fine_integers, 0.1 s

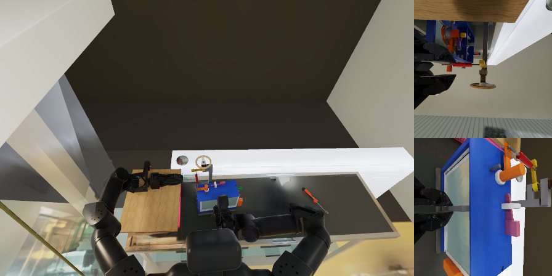R 409 -73 86, 70 9 -71, 13 -99 -1, 10. L 520 130 210, 10 -99 -5, 3 -5 100, 23. Camera -85 24 1179, 68 -4 -73, -3 -100 2
40864,-7264,8575,-28514,-1758,-11712,1012,52007,13012,21014,16168,1037,611,2256

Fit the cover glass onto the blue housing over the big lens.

40914,-7104,8569,-28531,-1776,-11728,0,51999,12998,21026,16184,1044,604,2286
